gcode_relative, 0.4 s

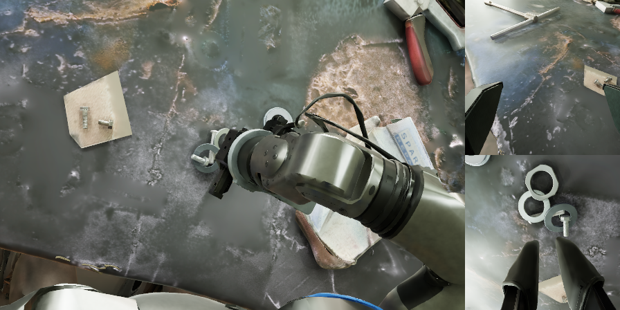R 221 14 63, 21 1 -98, -97 13 -21, 15. L 162 341 136, 83 -48 -28, -49 -87 4, 82. Camera 72 245 705, 21 -34 -92, 27 -88 39

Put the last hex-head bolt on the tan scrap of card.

T1 G91 G1 X-8.0 Y10.2 Z-5.2 A-1.4 B-1.1 C3.4 S14.2
T2 G91 G1 X0.0 Y0.0 Z0.0 A0.0 B0.0 C0.0 S81.8
